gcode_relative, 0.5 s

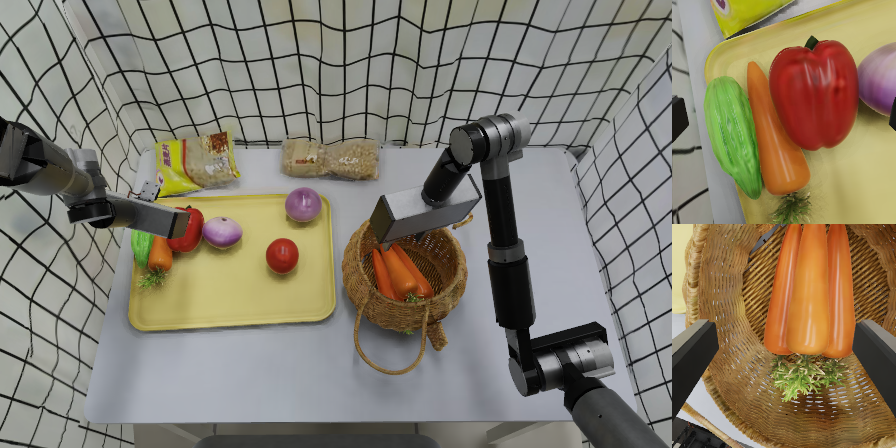R 490 -127 191, 5 15 -99, 35 -93 -13, 56. L 565 326 163, 51 4 -86, -21 -96 -17, 82. Camera 79 -8 981, 49 0 -87, 0 -100 0

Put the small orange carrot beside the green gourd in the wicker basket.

T1 G91 G1 X0.0 Y0.0 Z0.0 A0.0 B0.0 C0.0 S56.5
T2 G91 G1 X-46.1 Y17.2 Z-65.8 A-0.5 B6.0 C17.0 S82.0
